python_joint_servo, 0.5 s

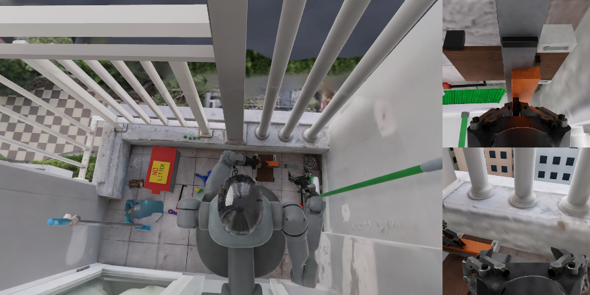R joints -107 77 57 114 9 -15 -34, 302 -345 233, 78 21 -59, 26 -97 0, 97. L joints 55 -89 -8 -70 -154 3 -62, 343 -178 143, -2 -86 -51, 100 -2 0, 10. Camera -11 6 1834, 26 7 -96, 4 -100 -7
right.servo_j([-1.863, 1.337, 0.999, 1.994, 0.161, -0.263, -0.587])
right.gripper.move(0.097)
left.servo_j([0.951, -1.558, -0.133, -1.225, -2.685, 0.055, -1.087])
left.gripper.move(0.010)

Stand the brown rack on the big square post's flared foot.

left.servo_j([1.143, -1.371, -0.110, -1.616, -2.631, 0.193, -0.924])
left.gripper.move(0.000)
